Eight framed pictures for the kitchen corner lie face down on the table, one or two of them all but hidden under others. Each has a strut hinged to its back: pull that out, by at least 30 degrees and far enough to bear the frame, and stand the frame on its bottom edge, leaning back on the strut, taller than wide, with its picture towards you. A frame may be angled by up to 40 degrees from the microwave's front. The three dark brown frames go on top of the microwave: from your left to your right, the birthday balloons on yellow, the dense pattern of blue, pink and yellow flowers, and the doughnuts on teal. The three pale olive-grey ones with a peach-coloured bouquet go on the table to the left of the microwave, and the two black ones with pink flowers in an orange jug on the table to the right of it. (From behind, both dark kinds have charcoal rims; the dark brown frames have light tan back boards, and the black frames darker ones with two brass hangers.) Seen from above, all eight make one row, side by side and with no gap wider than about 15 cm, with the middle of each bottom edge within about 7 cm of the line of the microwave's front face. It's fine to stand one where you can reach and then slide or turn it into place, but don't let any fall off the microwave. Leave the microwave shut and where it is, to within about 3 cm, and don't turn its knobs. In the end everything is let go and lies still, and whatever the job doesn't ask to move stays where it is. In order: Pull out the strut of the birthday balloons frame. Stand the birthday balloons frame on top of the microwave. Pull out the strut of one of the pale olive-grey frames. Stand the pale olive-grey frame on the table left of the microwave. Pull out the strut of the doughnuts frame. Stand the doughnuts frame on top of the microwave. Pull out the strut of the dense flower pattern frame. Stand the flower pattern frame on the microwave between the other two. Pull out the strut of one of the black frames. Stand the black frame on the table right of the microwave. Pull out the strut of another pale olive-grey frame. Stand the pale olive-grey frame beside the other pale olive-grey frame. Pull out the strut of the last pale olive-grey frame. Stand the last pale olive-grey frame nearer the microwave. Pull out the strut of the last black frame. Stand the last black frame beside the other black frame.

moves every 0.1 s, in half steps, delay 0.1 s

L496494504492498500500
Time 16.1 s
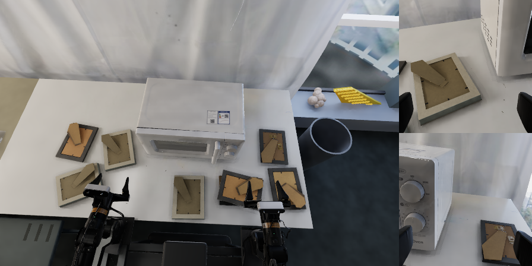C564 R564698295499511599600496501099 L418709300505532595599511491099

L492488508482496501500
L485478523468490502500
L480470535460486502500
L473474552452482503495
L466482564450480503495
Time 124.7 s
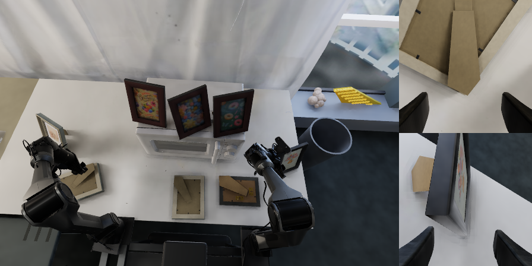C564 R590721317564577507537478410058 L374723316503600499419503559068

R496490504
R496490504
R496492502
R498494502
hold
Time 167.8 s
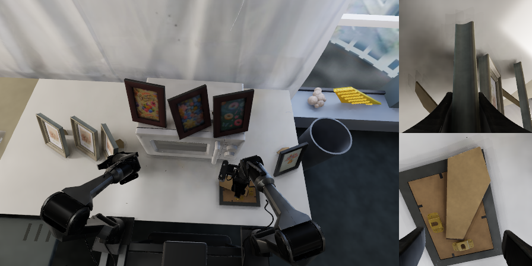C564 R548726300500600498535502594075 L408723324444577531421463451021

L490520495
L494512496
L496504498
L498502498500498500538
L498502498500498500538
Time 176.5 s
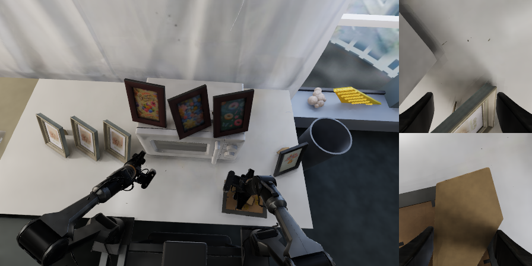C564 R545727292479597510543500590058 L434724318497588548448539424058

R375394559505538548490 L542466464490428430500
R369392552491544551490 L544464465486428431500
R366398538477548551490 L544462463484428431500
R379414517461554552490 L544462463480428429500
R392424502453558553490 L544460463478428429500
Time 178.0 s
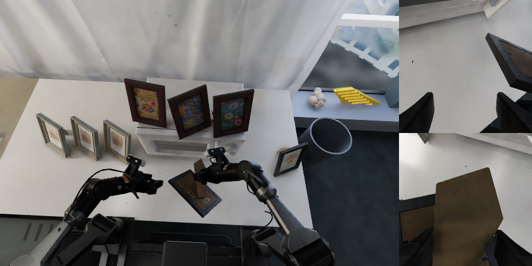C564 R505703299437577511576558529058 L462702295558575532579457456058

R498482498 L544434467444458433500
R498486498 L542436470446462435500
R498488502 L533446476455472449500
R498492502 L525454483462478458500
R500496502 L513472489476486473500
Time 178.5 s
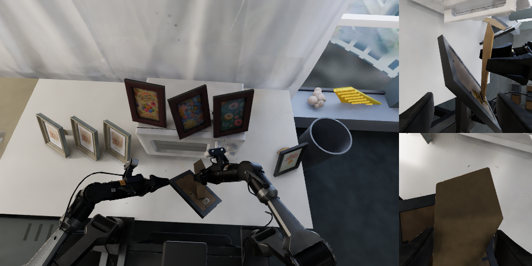C564 R505701298436576511575559528058 L472688289580554528555416504058

L506488494487492487500
L500498496496496494500
hold
hold
hold
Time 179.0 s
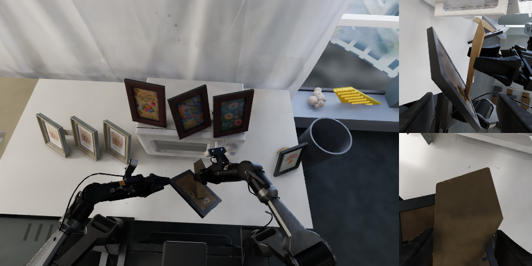C564 R505701298436576511575559528058 L474686288583549527548413513058

hold
hold
hold
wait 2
R503494514506510506490 L490494505486490503500
R506488528513522513490 L478488509474480503500
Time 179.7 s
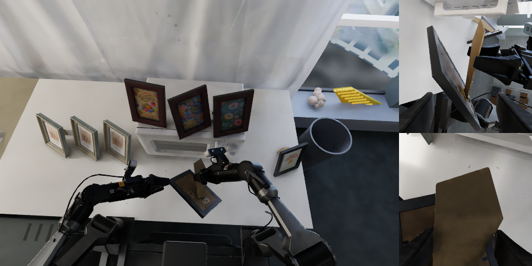C564 R505700298436576511575559528058 L473686288583549527547413514058

R498476528515524519490 L473484512468474504500
R489466521517520523490 L471484510468474506500
R491476511513510515490 L480490505480484505500
R494490506506504508490 L490496501490492505500
L496498500
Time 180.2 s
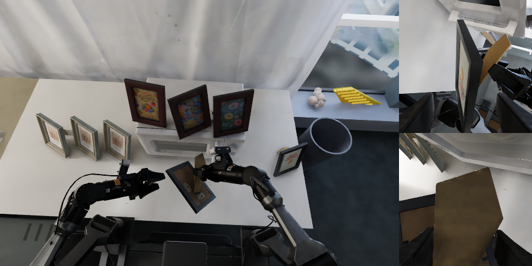C564 R503695302429566525571567524058 L469684290577556530544418538058

R500508500 L498496500
R502508500 L498494500
R502508502 L498494500
R502506502
R500504502
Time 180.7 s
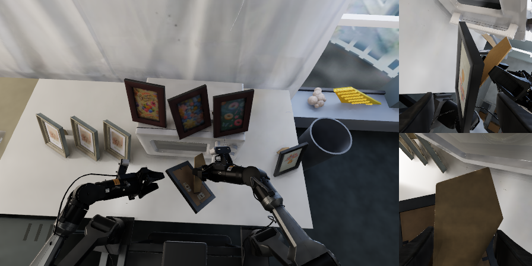C564 R503695302429565526570567525058 L469683290577556531544419538058

R500504502
hold
hold
hold
L510502501498502504500
L520504503496504508500
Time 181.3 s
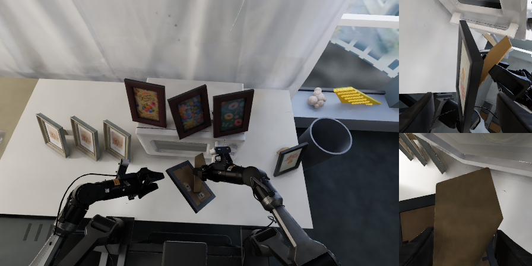C564 R503695302429565526570566525058 L469683290576557530545419538058

L541512512497504514500
L555520523495502518500
L562530528495500516500
L560534529497500514500
L554536525498498508500
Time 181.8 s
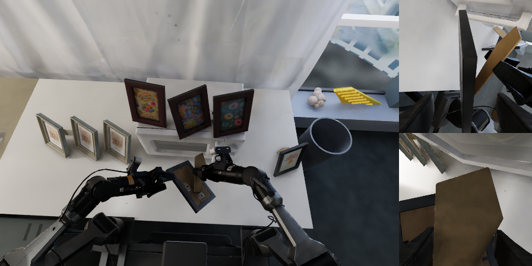C564 R503695302429566526571566525058 L478686291572565524555425537058

L547536523
L531526518500496502460
L515514513502498500460
L504510508500498502460
L502510508500498502476
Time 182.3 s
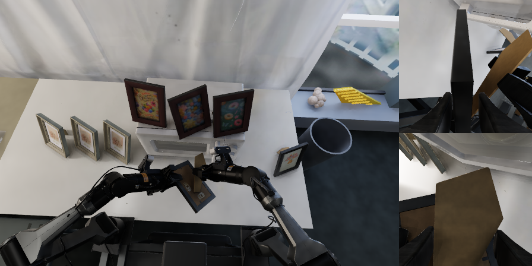C564 R503695302429566526571566525058 L485691293570568524557427538024

L502508506500498500489
L502508506500498500488
L502506506500498500488
L502506506
L502504504
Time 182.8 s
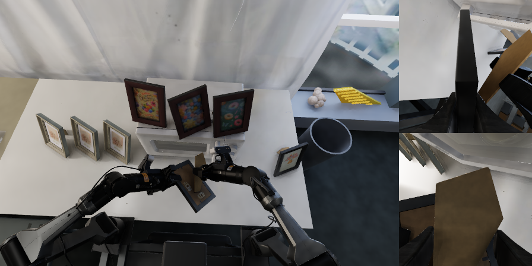C564 R503695303429566527571566525058 L485691294569568524558428538012

L500504504
R498498496 L500502502
R498498496
R498498496
R498498496
hold
R498498498500500502517
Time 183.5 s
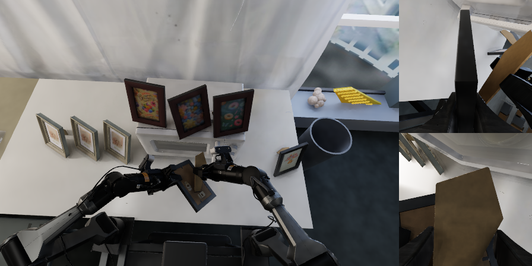C564 R503695303430566527571566525058 L485692294569568524558428538012

R498498498500500502517
R498498498500500502514
R504502500 L500494498
R504502500 L500492498
R504502500 L500494498
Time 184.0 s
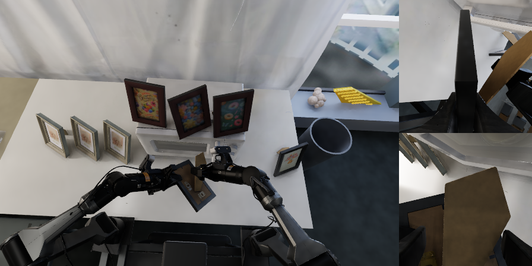C564 R503695303429565527570568523074 L485693294569569524558428539012

R504502502 L500494498
R524486493 L500494498
R541468486 L500494498
R542464472509490489500 L500494498
R536472462515480479500 L500494500
R520482461530466464491 L496520494490498503490
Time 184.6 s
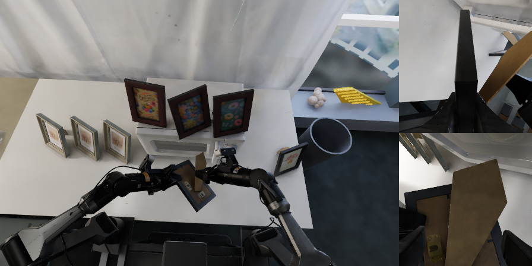C564 R507690298428565525570565529074 L485693294569568524558428539012

R510492467543456453491 L493546490480494507490
R507490478555452447491 L491582484461484512490
R511486489561452446495 L489614483445474515490
R514482501563454446493 L497608490436460510490
R514480507565454448495 L508590502434450504490
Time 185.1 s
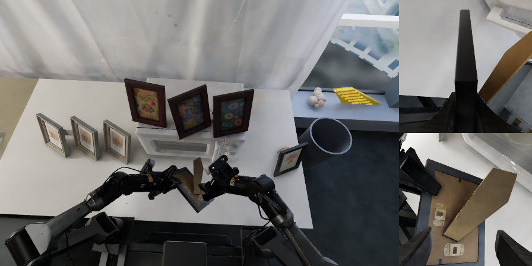C564 R510688291443578526569528567060 L484704292563576515557441557012

R508488502561450448500 L523554515438440496490
R500498496559446449500 L531534522441436489490
R489514485549444455500 L535512518447440483490
R483526479542444460500 L537496514453446479490
R481536481526452468500 L530486506461458480490
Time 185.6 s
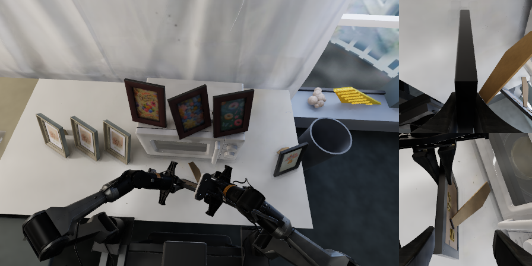C564 R511688289459583536536478591057 L488713294562578508525471592012

R479542487517462475500 L524484499469466482490
R484530499509478485500 L516490497481480489490
R488520505506490494500 L510496497490492495490
R490508509 L504500496
R493506510 L502502496
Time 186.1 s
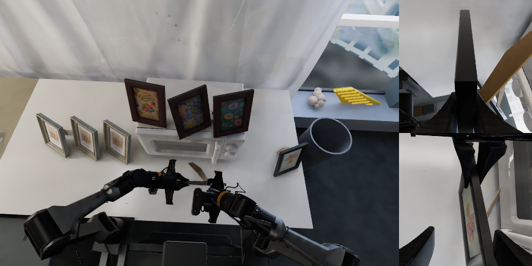C564 R509693285462586535513468594057 L492711295567574509504484599012

R493504510 L502502496
R493504510 L502502496
R496504508 L502502496
R498502504 L502502496
hold
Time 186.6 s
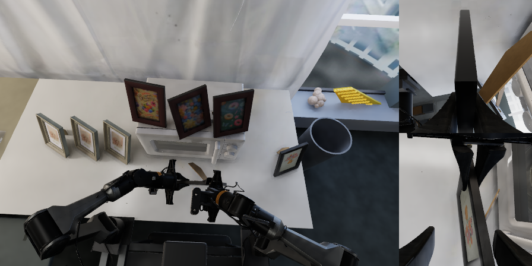C564 R508694286462585536512467593057 L492710295567573509504485599012

hold
hold
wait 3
R493508510494496498500
R487516521488492499500
R474530534482486499500
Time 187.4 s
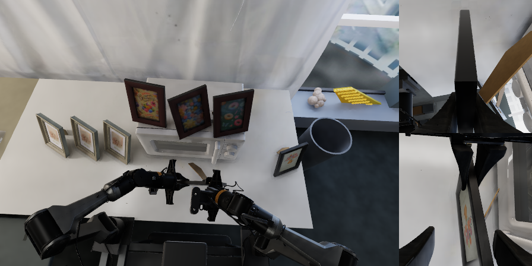C564 R508695287463586534511468594057 L492711295567573509504485599012

R460536542480484501500
R460536538484486503500
R464534532490490503500
R469530524494494504500
R473526520
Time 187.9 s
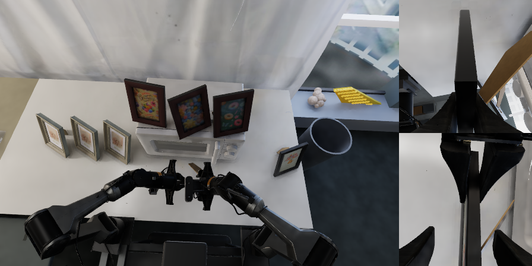C564 R503706293463591520502480598057 L492711295567573508504485599012

R481512515500500506460
R490504509500500504460
R496500502500500502460
R500498500498500502477
R500498500498502502488
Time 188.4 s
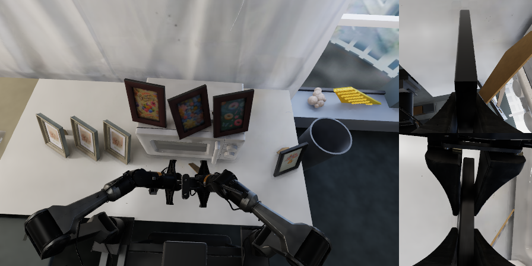C564 R500708296461590519502480598013 L492711295567573508504485599012

R500498500498500502488
R500498500498502502488
hold
hold
hold
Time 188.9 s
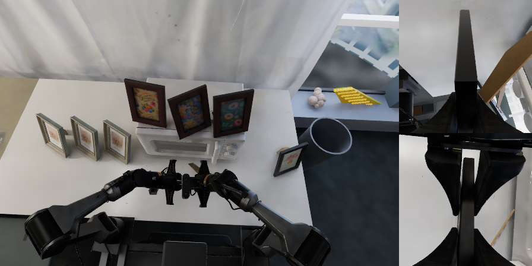C564 R500708296461590519501480598013 L492711295567574508504485599012

hold
L500500500500500500540
L500500500500500500540
L500502500500500500531
L496504498500500502510
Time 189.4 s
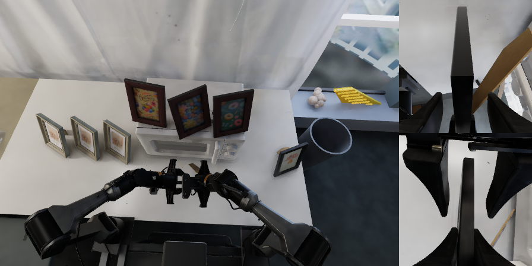C564 R500709295461590518502481598013 L492710295568573509504485599041

L496506498
L496506498
L496506498
L476486495
L455466493
L430456498512506507507
L412456505525512513507
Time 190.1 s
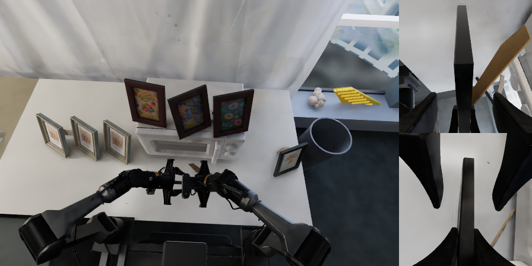C564 R500709295461590518503481598013 L489706294568573509505483598053

R513496489508486492490 L407472521547526523509
R529494478511474485490 L406488531564536532506
R558492463520454473490 L408496539574542540508
R581496451526438464490 L406498543579544544506
R605506452527430452490 L406500539575546548508
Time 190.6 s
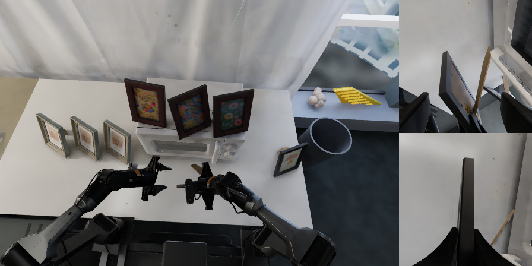C564 R505707293465592519487475596013 L471701298558578524530452583067

R620514457529426446490 L406502535571546552506
R633526470526428438490 L404498532567544558508
R641534482524430432490 L404496532566544562506
R650540499518436427490 L402492530564542566500
R655544511514440423490 L400490530562540569500
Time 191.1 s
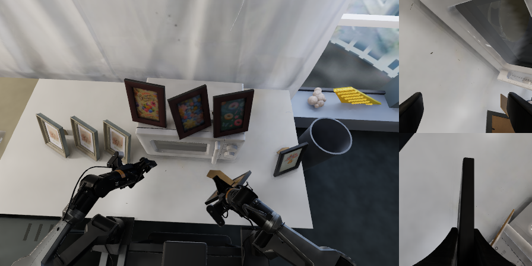C564 R530709286490596524435475572013 L452700306541578547570440538079

R656540533509450417490 L399486528558538573500
R653536545505458414490 L401482528554536575500
R631524579505474420490 L411480527548532573500
R612518604508486423490 L419480523542528568500
R573516618515500445490 L437484518531520554500
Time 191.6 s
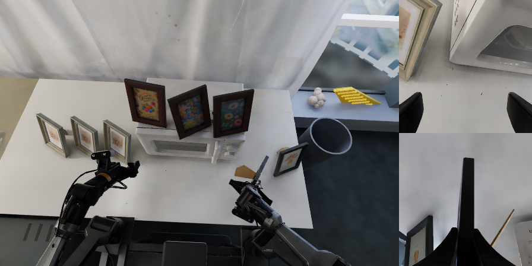C564 R558715295532589533414513550013 L433697310521572567597475498079

R539516620524510465490 L451486515523514543500
R525520593525516483490 L471492510513508525500
R528528561522518491490 L482494507509502514500
R524520529512512495490 L490498507506500506500
R517510511506506496490 L492498506
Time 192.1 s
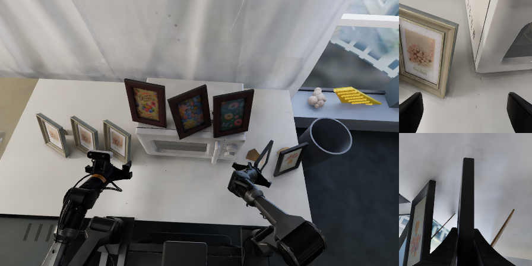C564 R566720314551576539422522558013 L426695312512568573599497486079

R512506501 L494496504
R510504497498500494490 L496496504
R510504497498500494490 L496498504
R510504497498500494490 L496498504
R510504497498500494490 L498500502
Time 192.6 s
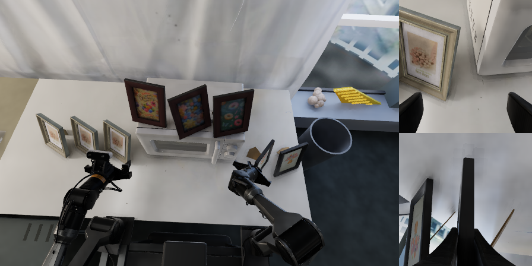C564 R567721315552576540423521560013 L426695312511566574599498487079

R508502498
R506500498
hold
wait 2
R514500493500506498490
R523500487500510496490
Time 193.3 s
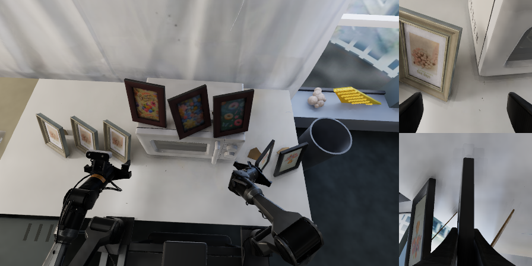C564 R568721315553575539423523560013 L425695313511566575599498487079

R527508486498512498490
R527514488498512500490
R518518495498508500490
R510518497
R502518502
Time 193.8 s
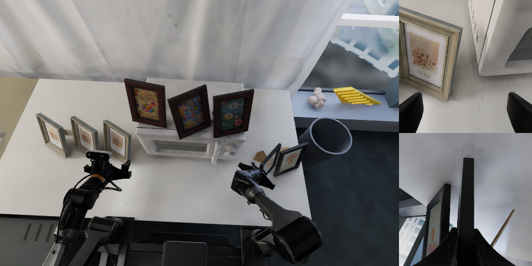C564 R573722312558574534429526565013 L425695313511566575599498487079

R500520502
R498514502
R496508502
R494504504502500504540
R494504504502500504540
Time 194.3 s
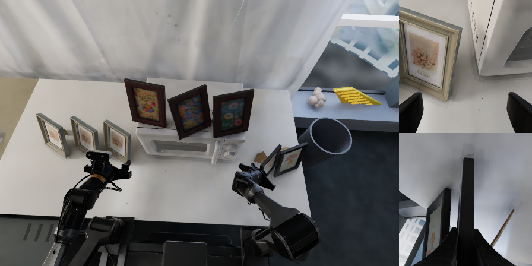C564 R574725312558574534429526565017 L425695313511566575599498487079

R494504502500500504536
R494504502500500504516
R494504500
R496504500
hold
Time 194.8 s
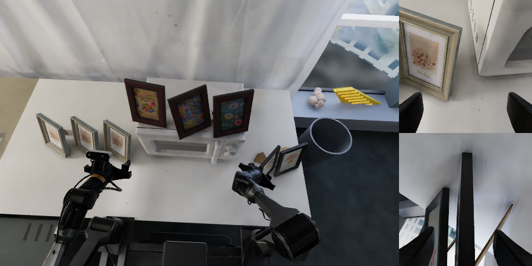C564 R574725312557574535429525566057 L425695313511566575599498487079

hold
hold
hold
R498514496503490510500
R496528494507480522500
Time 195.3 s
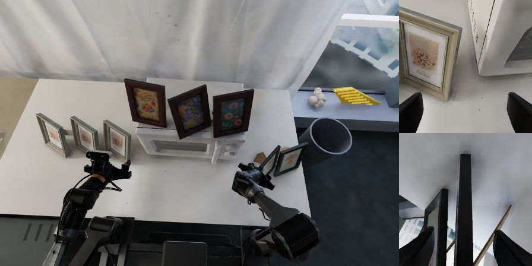C564 R574726312556575535428524565057 L425695313511566575599498487079

R494542492512468533500
R490548493516462541500
R486540495514466535500
R484528497512472527500
R477516509509482516500
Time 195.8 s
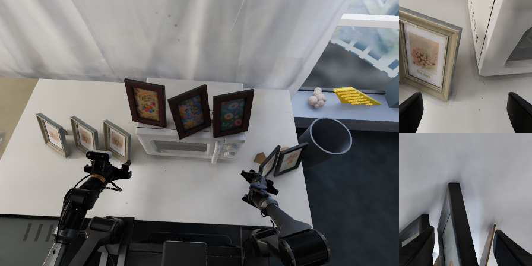C564 R573735310531582548415501552057 L425695313511566575599498487079

R471510520506490508500
R465504524502488504500
R459500524500484504500
R454494529502480504500
R450496529500476504500
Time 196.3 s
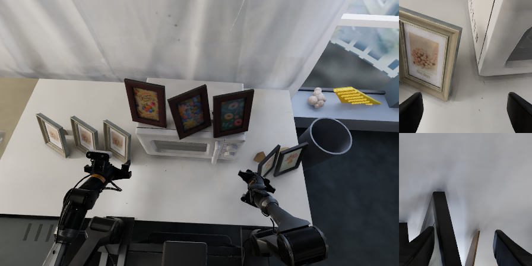C564 R569737312523583551412495547057 L425695313511566575599498487079

R450496529500476504500
R450496531500474504500
R452496533500476504500
R454496535500476504500
R454496537500474504500
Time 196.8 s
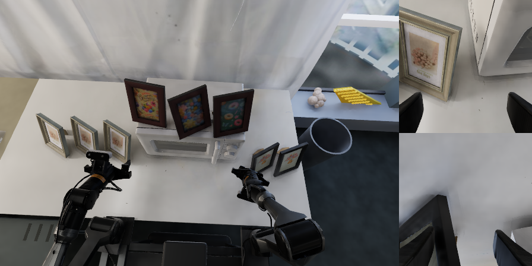C564 R560737318512584553406492534057 L425695313511566575599498487079

R454496537502476504500
R459490510502482504500
R463486484502488502500
R473476476502492500500
R487470475
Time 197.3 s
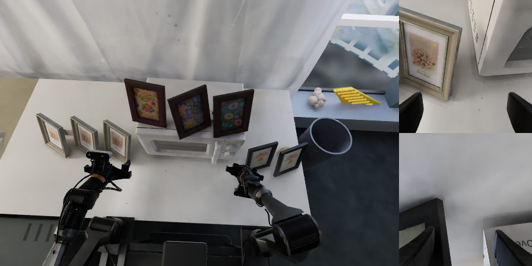C564 R551736321504584555403490523057 L425695313511566575599498487079

R499466476
R503466476
R501470476
R499474480
R499482486
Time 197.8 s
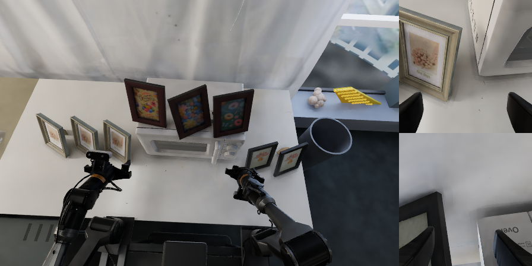C564 R551730317504583555403489523057 L425695313511566575599498487079

R500490494
R500492498
R498494500
R498494500
R498494500
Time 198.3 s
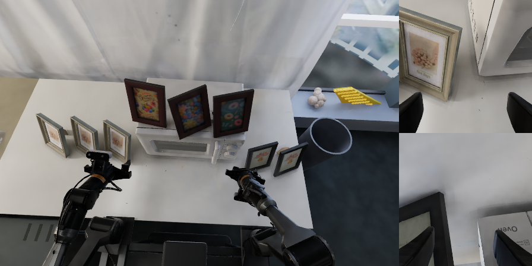C564 R551729316504584554403490523057 L425695313511566575599498487079

R500494500
R500496500
hold
hold
hold
